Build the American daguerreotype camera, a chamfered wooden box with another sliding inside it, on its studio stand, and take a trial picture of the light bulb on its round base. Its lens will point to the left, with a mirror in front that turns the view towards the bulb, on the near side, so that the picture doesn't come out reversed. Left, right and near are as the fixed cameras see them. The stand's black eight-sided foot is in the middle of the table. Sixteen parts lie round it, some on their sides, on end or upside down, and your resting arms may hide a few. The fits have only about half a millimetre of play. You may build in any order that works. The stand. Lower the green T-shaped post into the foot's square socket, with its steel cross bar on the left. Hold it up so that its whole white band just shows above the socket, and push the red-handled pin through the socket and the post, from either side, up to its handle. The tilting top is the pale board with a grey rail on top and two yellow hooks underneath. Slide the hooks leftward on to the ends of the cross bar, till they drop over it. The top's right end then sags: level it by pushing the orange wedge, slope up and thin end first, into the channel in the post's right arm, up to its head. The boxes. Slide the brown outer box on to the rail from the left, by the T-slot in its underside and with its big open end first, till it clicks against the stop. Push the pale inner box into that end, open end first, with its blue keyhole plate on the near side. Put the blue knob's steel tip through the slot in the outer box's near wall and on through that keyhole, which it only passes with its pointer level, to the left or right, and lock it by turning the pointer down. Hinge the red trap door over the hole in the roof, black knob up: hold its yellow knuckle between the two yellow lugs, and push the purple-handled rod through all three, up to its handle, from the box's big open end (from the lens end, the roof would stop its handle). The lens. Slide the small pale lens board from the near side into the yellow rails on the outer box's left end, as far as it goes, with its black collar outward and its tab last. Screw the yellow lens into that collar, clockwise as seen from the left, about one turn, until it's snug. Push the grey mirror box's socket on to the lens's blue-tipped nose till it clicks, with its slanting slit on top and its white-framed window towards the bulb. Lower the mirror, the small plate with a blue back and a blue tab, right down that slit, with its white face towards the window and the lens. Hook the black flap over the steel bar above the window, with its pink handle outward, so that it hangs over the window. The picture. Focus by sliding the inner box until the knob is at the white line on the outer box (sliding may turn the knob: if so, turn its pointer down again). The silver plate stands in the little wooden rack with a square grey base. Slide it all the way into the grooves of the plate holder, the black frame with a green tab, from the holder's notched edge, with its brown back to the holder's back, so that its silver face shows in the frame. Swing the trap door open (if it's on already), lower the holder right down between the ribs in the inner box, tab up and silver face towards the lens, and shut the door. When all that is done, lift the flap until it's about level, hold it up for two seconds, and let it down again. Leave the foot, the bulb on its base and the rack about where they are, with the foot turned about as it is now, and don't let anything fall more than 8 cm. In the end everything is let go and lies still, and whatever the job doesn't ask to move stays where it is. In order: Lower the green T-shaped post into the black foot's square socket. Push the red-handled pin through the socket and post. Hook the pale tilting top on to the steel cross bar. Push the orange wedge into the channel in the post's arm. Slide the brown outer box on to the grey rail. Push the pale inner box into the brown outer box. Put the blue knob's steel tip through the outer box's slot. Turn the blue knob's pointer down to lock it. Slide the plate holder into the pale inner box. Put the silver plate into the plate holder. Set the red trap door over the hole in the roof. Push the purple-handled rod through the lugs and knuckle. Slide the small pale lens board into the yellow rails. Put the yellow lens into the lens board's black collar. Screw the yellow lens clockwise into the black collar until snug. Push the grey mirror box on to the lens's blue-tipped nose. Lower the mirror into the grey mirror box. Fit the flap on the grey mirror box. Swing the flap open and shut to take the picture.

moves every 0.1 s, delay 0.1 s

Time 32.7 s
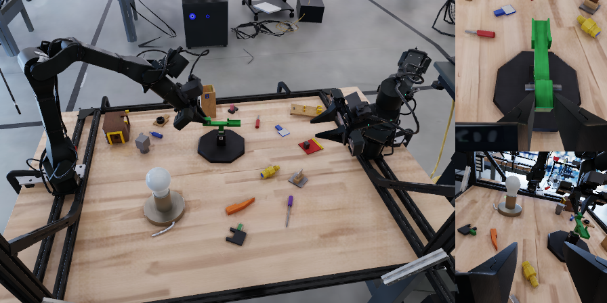C544 R553633410404526492486479597042 L480654446570572499498500400016

L500504500
L500503500
hold
hold
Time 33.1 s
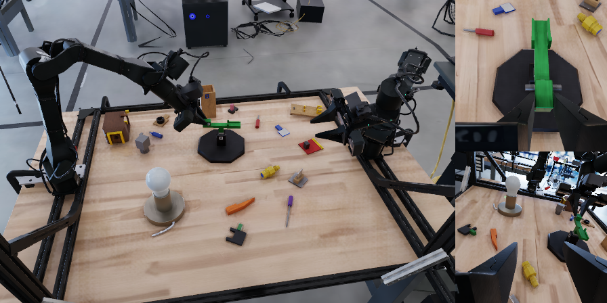C544 R553633410404526492486479597042 L480655446570572498498500400016

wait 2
R499499501501500499500
R497499502505500498500
R494498505511502497500
R491499507517503495500
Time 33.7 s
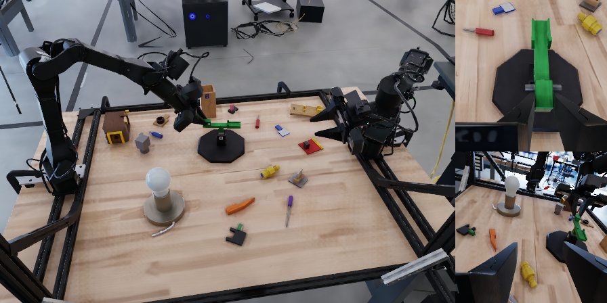C544 R552632411404528494487474596042 L480656446570572498498500400016

R488499510521503493500
R485499513524503490500
R482501514527503487500
R478502517530503484500
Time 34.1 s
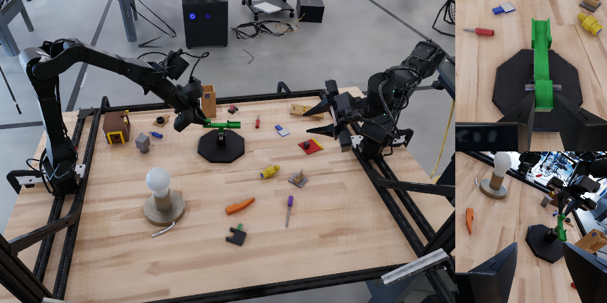C544 R546632416409539509485446583042 L480656446570572498498500400016

R476505520531503481500
R474508523530502478500
R473511527529501475500
R473514532527499472500
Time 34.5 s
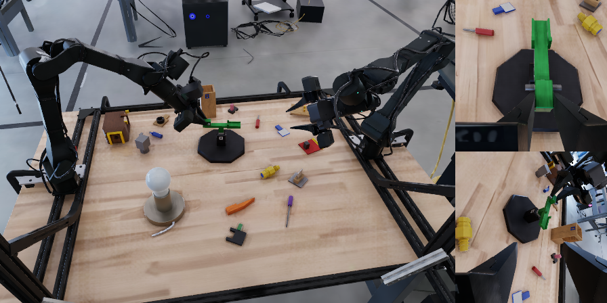C544 R536635425424557532467424555042 L480656446570572498498500400016

R474519535525498469500
R475522538521498468500
R477526541517497467500
R481529544513496466500
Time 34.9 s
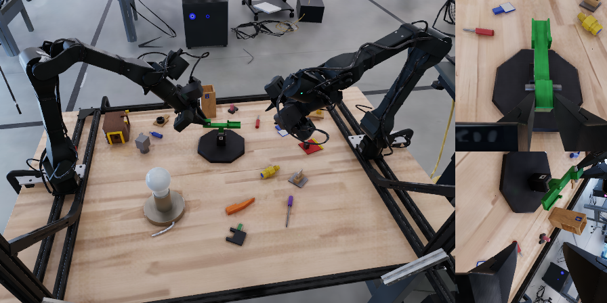C544 R528643438448571548436430533042 L480656446570572498498500400016

R485531545510496467500
R490532545506496469500
R494533543503496471500
R498531540500495473500
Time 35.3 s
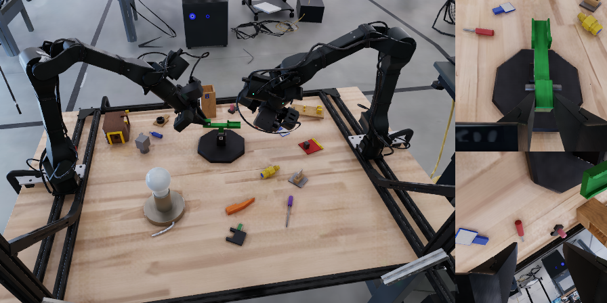C544 R522657457483582554408467522042 L480656446570572498498500400016

R500529536498496476500
R503526531497497480500
R504522525497497485500
R504516518497498489500
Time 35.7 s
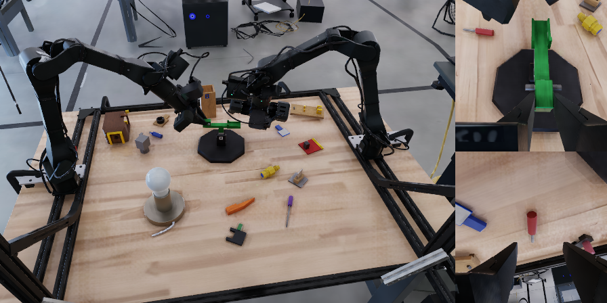C544 R523667469503586551402492518042 L480656446570572498498500400016

R502509510498499494500
R501503504499499497500
hold
hold
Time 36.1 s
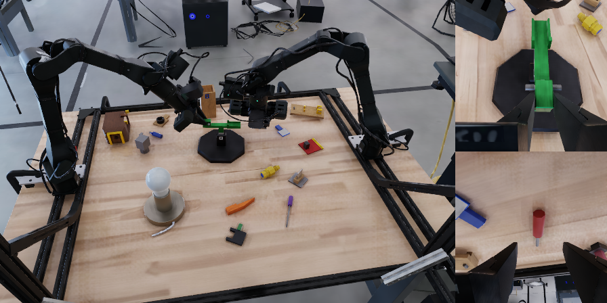C544 R524670472509587549401501517042 L480656446570572498498500400016

hold
hold
R500503502500500500491
R500506503500500500491
R501508505500500500494
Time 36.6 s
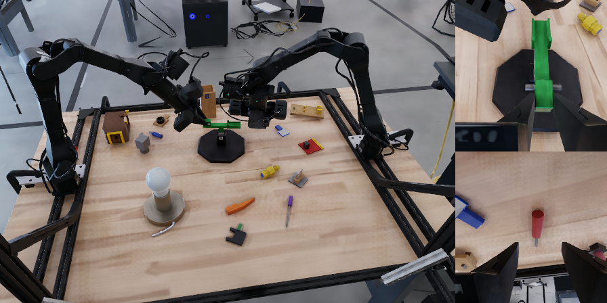C544 R524671473509587549401501516034 L480656446570572498498500400016

R501509506
R501509505501499500500
R502508504
R502507504
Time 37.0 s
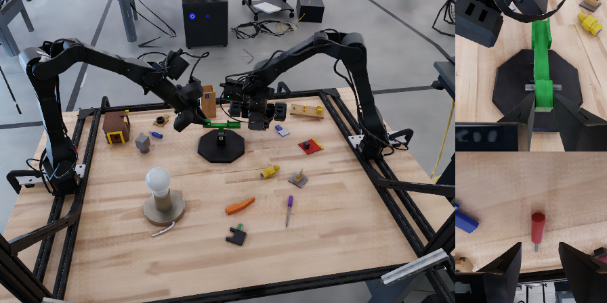C544 R524674475508586550401500515034 L480656446570572498498500400016

R502505503
R501505503
R501505503
R501505503
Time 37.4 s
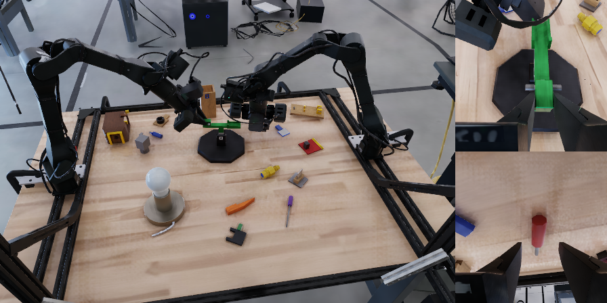C544 R524676476508586550401500516034 L480656446570572498498500400016

R501505502
R501505502
R501504503
R501504503500499499500
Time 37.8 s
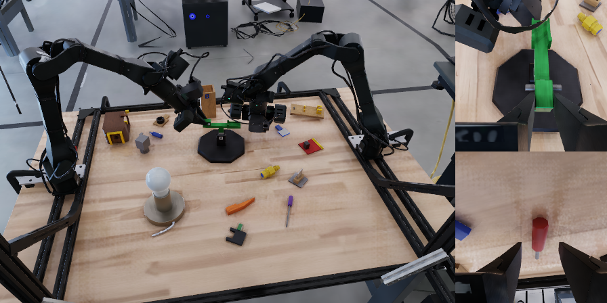C544 R524678477508586550401500516034 L480656446570572498498500400016

R501505502
R501504501
R501504502
R501505502
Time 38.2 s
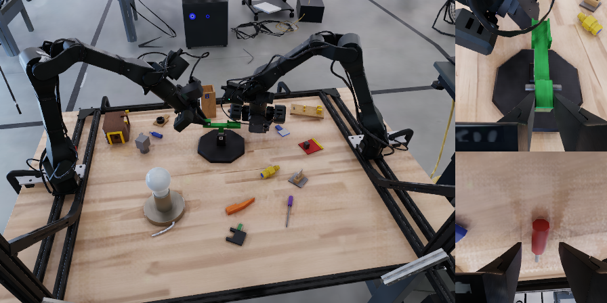C544 R524679478508586550401501515034 L480656446570572498498500400016

R501504503
R501503502
R500502501500500500466
R500501501500500500466
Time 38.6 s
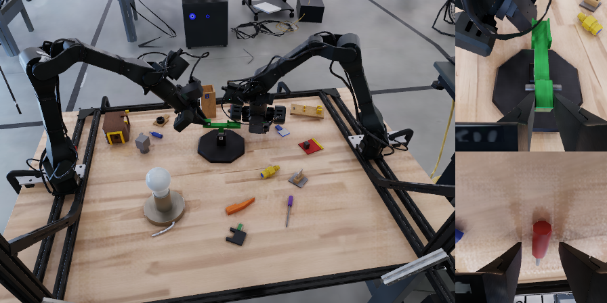C544 R525680479508586550401501515021 L480656446570572498498500400016

R501501500500500500479
R501501500500500500488
R501501500500500500488
R501501500500500499488
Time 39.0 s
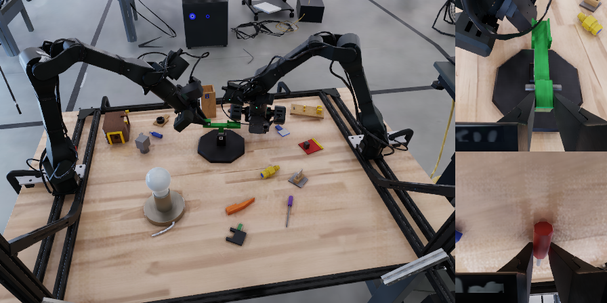C544 R524680479508586550401500515013 L480656446570572498498500400016

hold
hold
hold
hold
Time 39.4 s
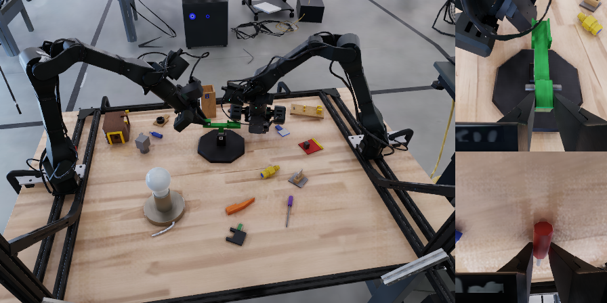C544 R524680479508586550401501515013 L480656446570572498498500400016

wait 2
R501496499
R501491500
R503488498
R503485497
R504485497
R503488498500500501490
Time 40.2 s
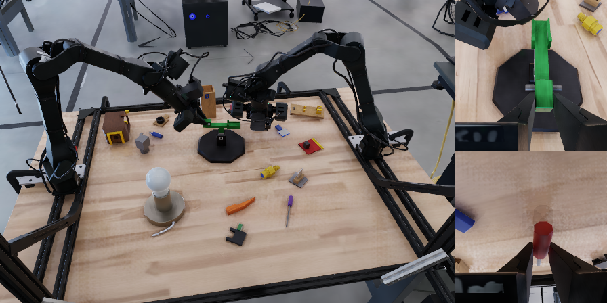C544 R526675478509586550401502514013 L480656446570572498498500400016

R505492495500499502490
R507493492
R510494490501500502490
R509494490
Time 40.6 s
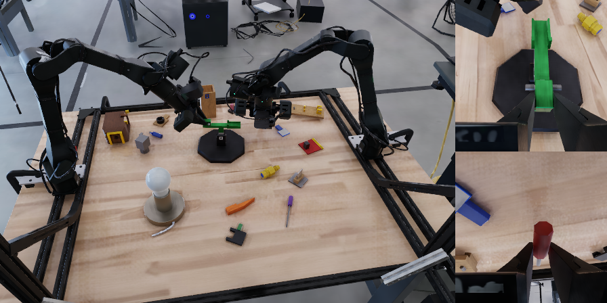C544 R528673476507586550401500513013 L480656446570572498498500400016

R510494490501500502490
R510494490501499503490
R507495489501499503490
R504495487501499503490
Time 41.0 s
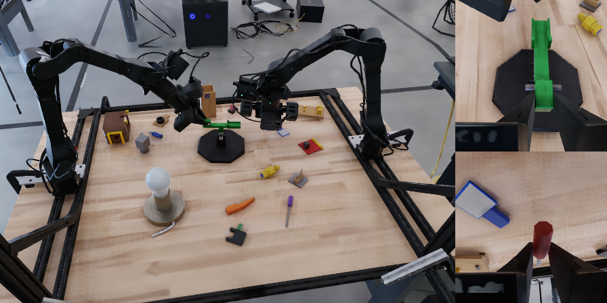C544 R532671471503586551401497512013 L480656446570572498498500400016

R504495486501499503490
R504495486501499503490
R504496487500500503490
R504496487501500503490
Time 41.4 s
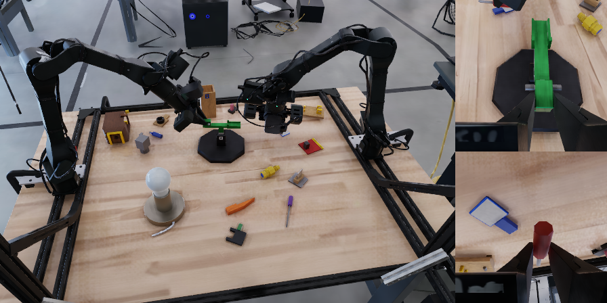C544 R534669466500585552401493511013 L480656446570572498498500400016

R504496488501499503490
R500496487501499503490
R497497487500499503490
R495497486500499503490
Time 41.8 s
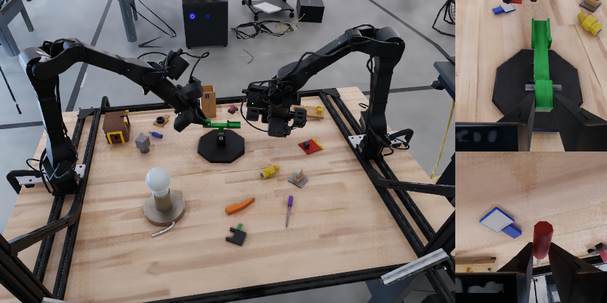C544 R534668460496585553401489510013 L480656446570572498498500400016

R495496486500500504490
R495497486501500504490
R495497487501499504490
R496497487500499503490
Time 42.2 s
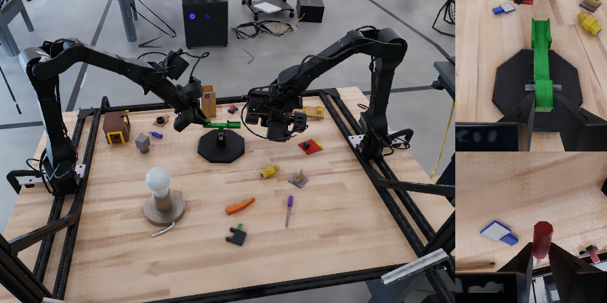C544 R533667455492584554402485509013 L480656446570572498498500400016

R494497488500499503490
R491497488500500503490
R490498487500500503490
R490498487500499503490
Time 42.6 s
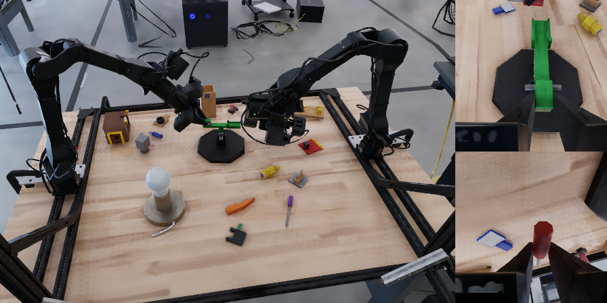C544 R530666451489584553402482508013 L480656446570572498498500400016

R491499488500499503490
R490498489500499503490
R490498488500499503490
R494498493
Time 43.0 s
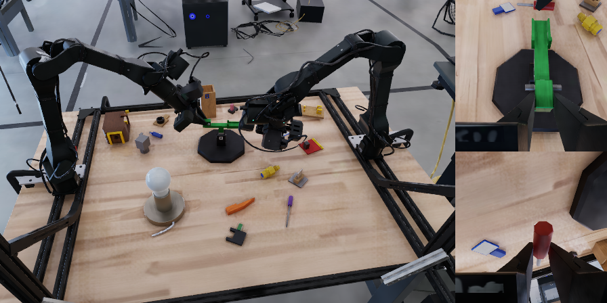C544 R526666445485583553403478506013 L480656446570572498498500400016

R493499493500500502490
R490499492500500503490
R488499491500500503490
R488499490500499503490
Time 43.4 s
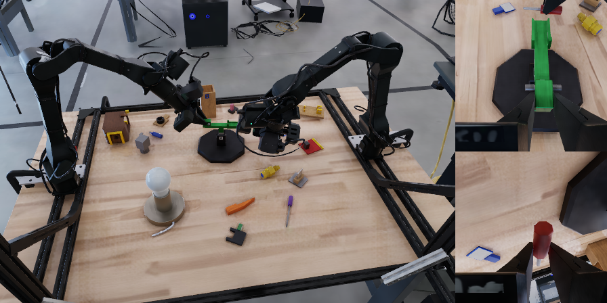C544 R523666442482583553403476506013 L480656446570572498498500400016

R487499490
R488499490500500503490
R488498490500500503490
R493499495
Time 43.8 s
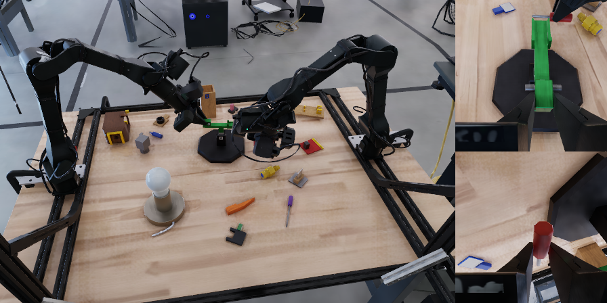C544 R519667438480582553404473505013 L480656446570572498498500400016

R491499495500499502490
R489500494
R486499492499500503490
R486499492
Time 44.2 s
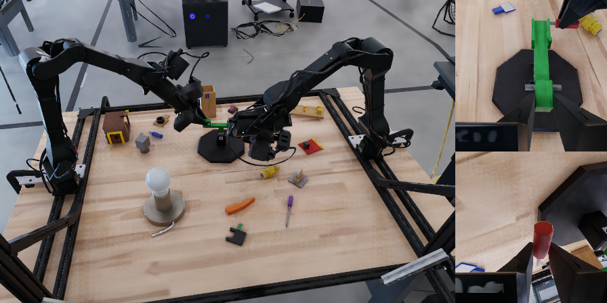C544 R515667436478582553404471504013 L480656446570572498498500400016

R486499492500499503490
R487500492
R487499492500499502490
R491499495
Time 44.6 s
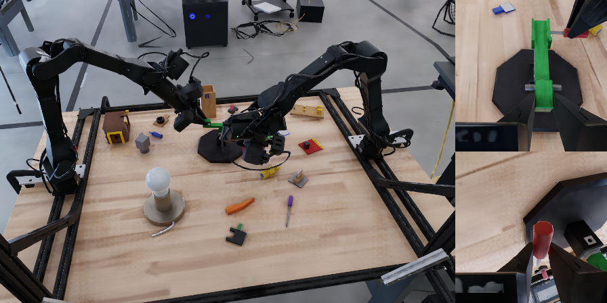C544 R509667432475581553405469503013 L480656446570572498498500400016

R491500497500500502490
R488500495
R485500495499500502490
R485499494
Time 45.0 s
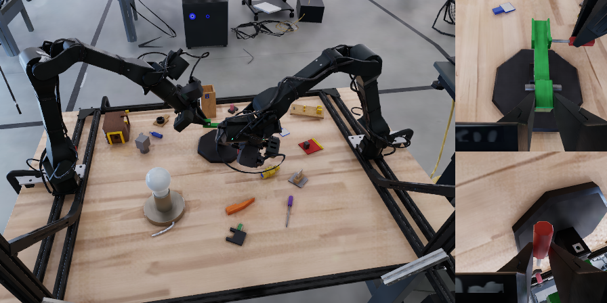C544 R505668431474581552406467503013 L480656446570572498498500400016

R485499494499500502490
R486500494500499502490
R487501495
R490499496500500502490
